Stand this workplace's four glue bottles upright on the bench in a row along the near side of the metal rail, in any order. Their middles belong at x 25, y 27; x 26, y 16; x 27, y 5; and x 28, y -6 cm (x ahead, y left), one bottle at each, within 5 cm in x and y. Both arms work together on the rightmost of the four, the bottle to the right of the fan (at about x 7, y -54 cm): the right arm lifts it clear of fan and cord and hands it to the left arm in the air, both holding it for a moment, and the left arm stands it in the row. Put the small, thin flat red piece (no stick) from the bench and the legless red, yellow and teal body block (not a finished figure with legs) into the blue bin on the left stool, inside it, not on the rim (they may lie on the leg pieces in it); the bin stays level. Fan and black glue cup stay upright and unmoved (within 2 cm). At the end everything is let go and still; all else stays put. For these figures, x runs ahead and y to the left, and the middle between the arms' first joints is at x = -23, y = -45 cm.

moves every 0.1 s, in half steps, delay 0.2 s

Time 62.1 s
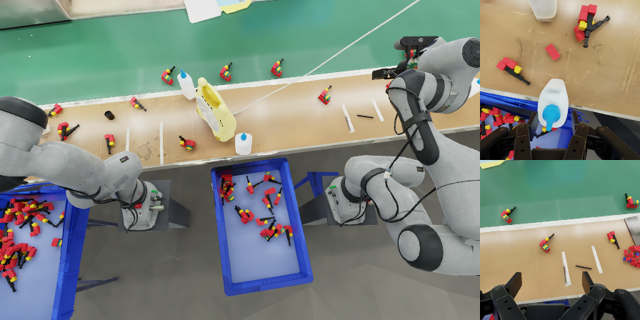C570 R636692404498587549600501503090e624651254 L272749345500600500595500531052e371624311

L490512501
L490508501
L492504501
L492498501
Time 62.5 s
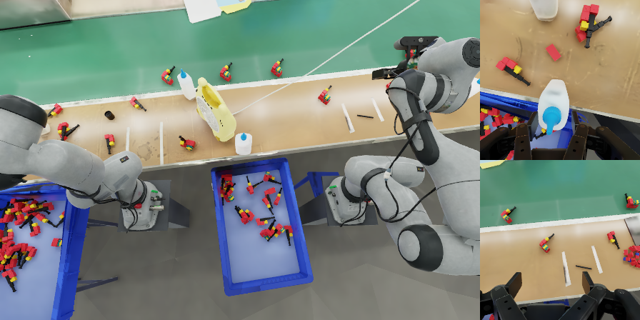C570 R636692404498587549600501503090e624651254 L272751346500600500595500532052e370624312

L496496502
L498496502
L502496502
L504498500
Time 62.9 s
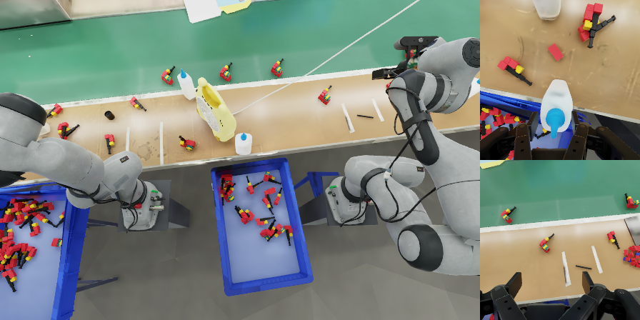C570 R636692404498587549600501503090e624651254 L270751346500600499594501533052e369624314

L504498500
L506498501
L506498501
L506498501
L506498501
L504498500
L504498500
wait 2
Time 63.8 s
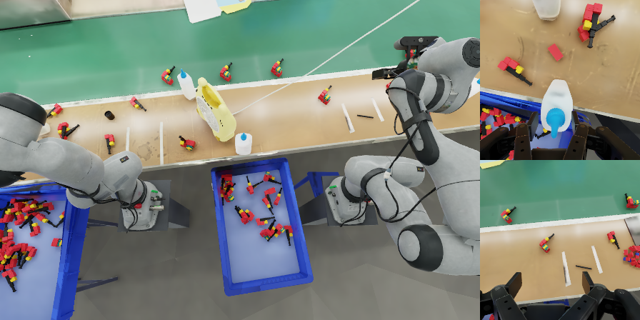C570 R636692404498587549600501503090e624651254 L271751345500600499595500532052e369624314

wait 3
L502498502502500500460
L502498502502500500460
L502498502502500500460
L502496500500500500463
L502464500500500500473
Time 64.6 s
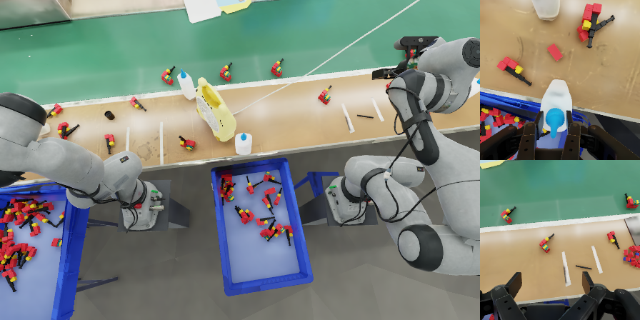C570 R636692404498587549600501503090e624651254 L271751346500600499595500532027e369624313

L502432500500500500473
L505388509500500502473
L508356513
L525370529497502506490
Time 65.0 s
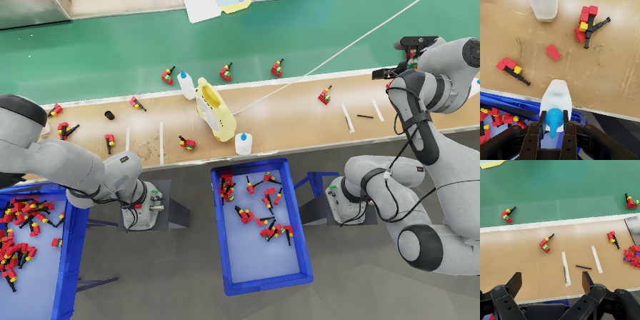C570 R636692404498587549600501503090e624651254 L272746347502600501595498532027e372624310

L537398541495502505490
L532440532495500505490
L536466537491500507490
L539478541491502507490
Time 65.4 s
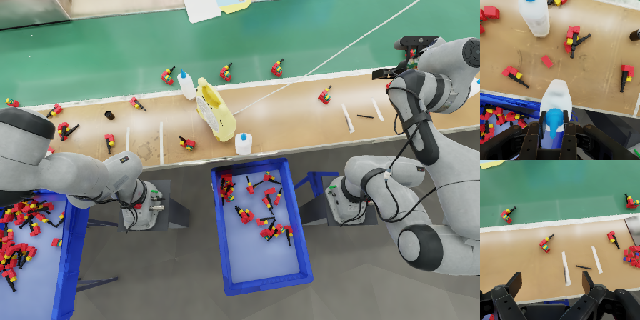C570 R636692404498587549600501503089e624651254 L277728353503600504595496530027e378623303

L548482550491502507490
L556482557491502507490
L558484557491502507490
L556486555493502507490
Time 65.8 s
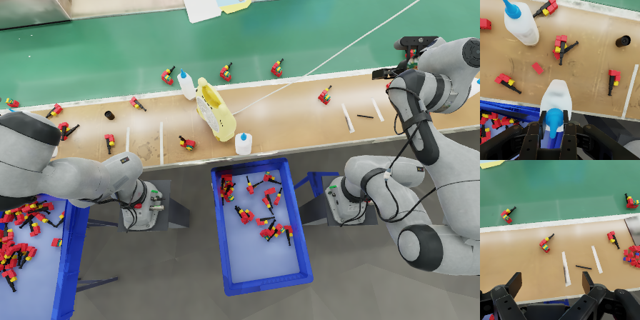C570 R636692404498587549600501503089e624651254 L284725362503600503596496527027e381623301

L556490555493502507490
L554494555493500507490
L556500555495500507490
L556502557495500507490
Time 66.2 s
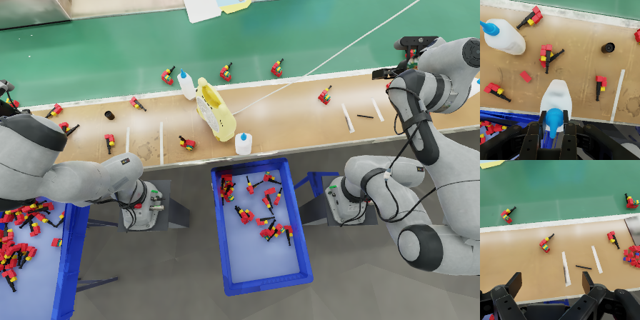C570 R636692404498587549600501503089e624651254 L294724373503600502597496524027e383623300

L557506559495500507490
L557506561497500508490
L557508565499500506490
L554510567499500506490
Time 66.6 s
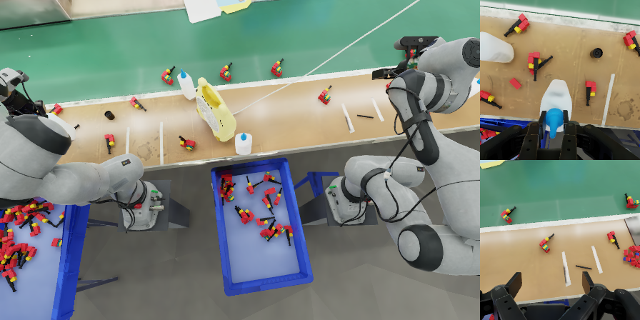C570 R636692404498587549600501503089e624651254 L303724383502600500598498522027e383623301

L554512571
L554514573502500504490
L551518577
L549520578502500504490
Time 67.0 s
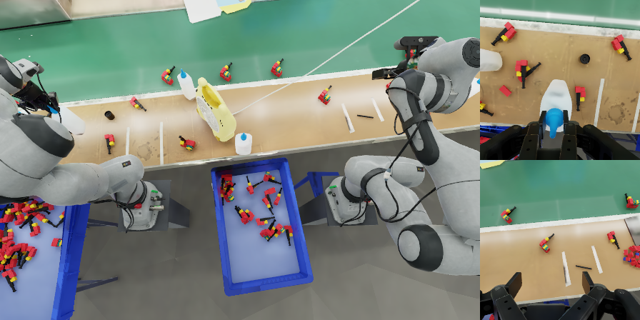C570 R636692404498587549600501503089e624651254 L313724392502600499598498519027e384623302

L547524580
L547526582500498504490
L546526584500498504490
L546524588
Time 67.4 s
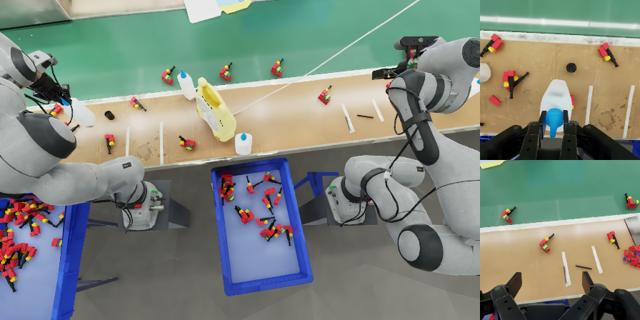C570 R636692404498587549600501503089e624651254 L323725402502600500599498516027e384623304

L544522590500498504490
L543520592500500504490
L543520594
L543522594500500504490
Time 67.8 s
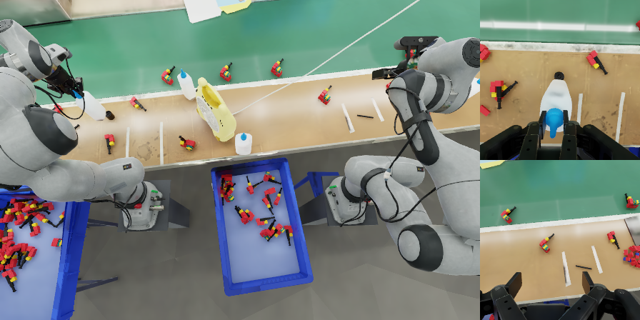C570 R636692404498587549600501503089e624651254 L332727412501600500599498514027e383623309

L545524594
L545526594
L538544585500498502490
L531562578
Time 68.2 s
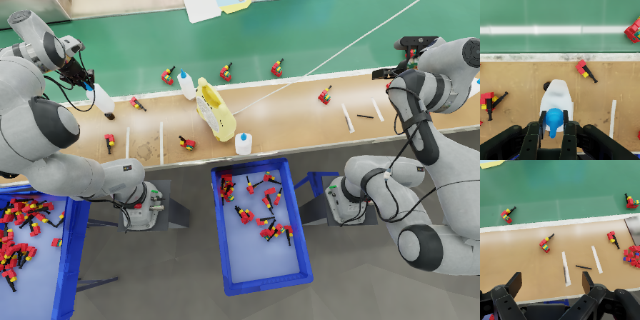C570 R636692404498587549600501503089e624651254 L341729422501600500599499512027e382623316

L515580558
L503586541
L495580528
L494558519
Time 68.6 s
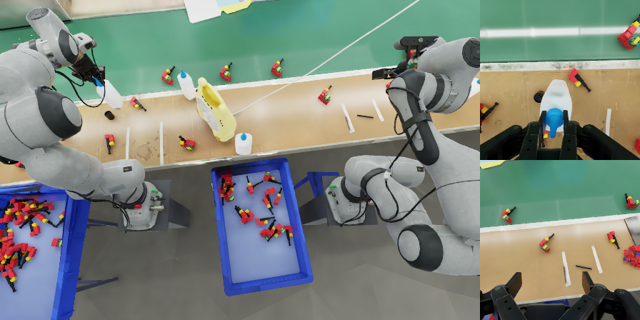C570 R636692404498587549600501503089e624651254 L346736429501600500599499510027e381624323

L496550516
L497544512
L497542512
L497542510
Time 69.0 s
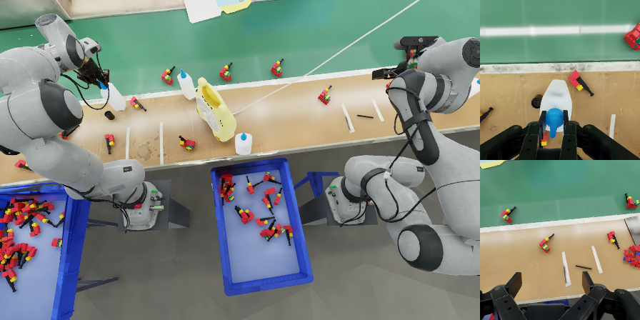C570 R636692404498587549600501503089e624651254 L346743431501600499599499510027e380625328

L497542510
L497540510
L497540510
L497540510
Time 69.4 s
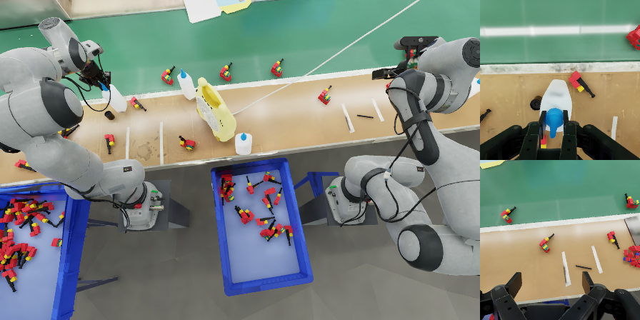C570 R636692404498587549600501503089e624651254 L346746430501600499599499510027e380625330

L497534512
L497528510
L497524510
L497520510
